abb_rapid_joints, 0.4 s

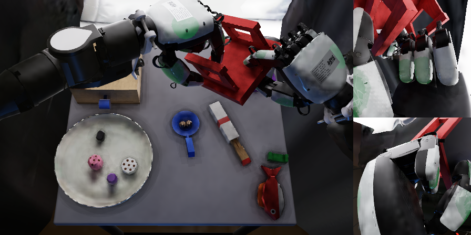R joints -54 -61 79 -5 86 -50, 481 -137 174, -6 93 -37, -46 -35 -82, 15, tips 37 91 72, 38 50 78, 11 74 12, 24 73 -4, 37 72 -19. L joints 9 -78 78 78 -17 -26, 479 -57 181, -47 -72 -52, 70 -66 28, 30, tips 50 -102 60, 49 -47 64, 29 -76 1, 46 -71 -7, 57 -73 -27. Camera 149 0 702, 41 0 -91, 0 -100 0
T_ROB_R: MoveAbsJ [-53.7,-61.5,79.1,-5.4,86.4,-50.1], vmax, fine, tool0;
T_ROB_R: g_MoveTo 15.5;
T_ROB_R: Set_thumb [37.4,90.6,71.6];
T_ROB_R: Set_index [37.9,49.5,77.6];
T_ROB_R: Set_middle [10.9,74.3,11.8];
T_ROB_R: Set_ring [24.2,73.4,-3.5];
T_ROB_R: Set_little [37.2,72.2,-19.0];
T_ROB_L: MoveAbsJ [9.1,-78.3,78.1,78.0,-16.7,-26.5], vmax, fine, tool0;
T_ROB_L: g_MoveTo 30.1;
T_ROB_L: Set_thumb [49.8,-101.8,59.9];
T_ROB_L: Set_index [49.4,-46.6,63.6];
T_ROB_L: Set_middle [28.9,-76.2,1.4];
T_ROB_L: Set_ring [46.3,-71.4,-7.1];
T_ROB_L: Set_little [57.0,-72.7,-27.4];

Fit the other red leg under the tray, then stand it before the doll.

T_ROB_R: MoveAbsJ [-53.7,-61.3,79.1,-5.6,86.5,-50.1], vmax, fine, tool0;
T_ROB_R: g_MoveTo 0.0;
T_ROB_R: Set_thumb [36.7,90.3,71.9];
T_ROB_R: Set_index [37.9,49.7,77.5];
T_ROB_L: MoveAbsJ [8.9,-77.5,78.5,78.2,-16.6,-26.0], vmax, fine, tool0;
T_ROB_L: g_MoveTo 37.3;
T_ROB_L: Set_thumb [49.8,-102.3,60.0];
T_ROB_L: Set_index [49.4,-47.0,63.5];
